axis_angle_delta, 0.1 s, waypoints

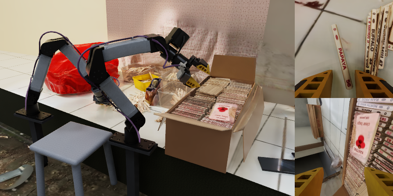R 133 -549 306, 9 -84 -54, -7 53 -84, 56. L 309 54 13, 64 18 -75, 25 -97 -2, 28. Camera -809 -776 614, 83 41 -38, 45 -90 0

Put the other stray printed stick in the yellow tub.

right position: 0.0 0.1 0.0; rotation: 0.97 -0.21 0.16 0.4; gripper: 5.6
left position: -1.4 0.6 -2.2; rotation: 0.22 0.95 -0.23 4.9; gripper: 0.0
